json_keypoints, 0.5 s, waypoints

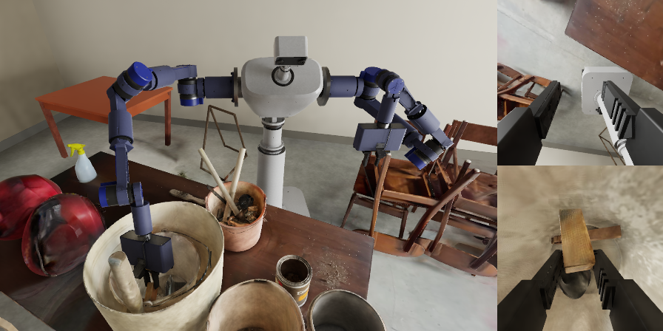R 841 -436 134, 33 3 -94, -37 -92 -15, 25. L 499 300 317, 0 0 -100, 0 -100 0, 35. Base. Camera 1304 -164 862, -83 2 -56, 2 100 0
{"right": {"points": [801.3, -438.8, 247.8, 849.0, -414.8, 137.9, 832.2, -456.3, 130.9]}, "left": {"points": [499.6, 299.5, 436.5, 499.2, 271.9, 316.5, 499.5, 327.3, 316.5]}, "base": [0.0, 0.0, 0.000]}

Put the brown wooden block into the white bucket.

{"right": {"points": [801.7, -439.1, 235.9, 844.8, -426.6, 124.1, 837.3, -444.9, 121.0]}, "left": {"points": [499.5, 299.7, 436.4, 499.1, 272.6, 316.4, 499.4, 326.9, 316.4]}}
